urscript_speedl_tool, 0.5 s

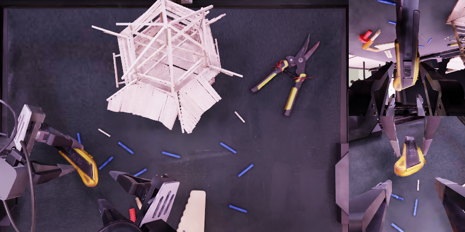R -114 481 -115, -77 50 40, 39 -12 91, 46. L -196 537 -67, 74 63 -24, 40 -13 91, 39. Camera 698, -1 100 2, 100 1 0

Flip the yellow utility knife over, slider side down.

speedl(in_tool([-0.007, 0.001, 0.018, -0.03, 0.00, -1.81]), a=5) # right
rq_move(53) # right
speedl(in_tool([0.000, 0.000, 0.000, 0.00, 0.00, 0.00]), a=5) # left
rq_move(255) # left
